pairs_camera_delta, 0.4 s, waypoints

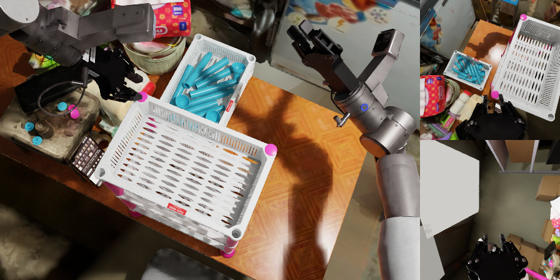R 154 -185 680, -69 -67 -28, -33 -5 94, 29. L -131 -93 702, 49 29 82, 1 94 -34, 27. Camera 1018, 0 -34 -94

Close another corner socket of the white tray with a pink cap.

R: position x=+0 y=+0 z=+0 rotation rx=+0.1 ry=+0.0 rz=+0.0 grip=+1 | L: position x=-104 y=-16 z=+104 rotation rx=+9.8 ry=-11.6 rz=+5.0 grip=+1
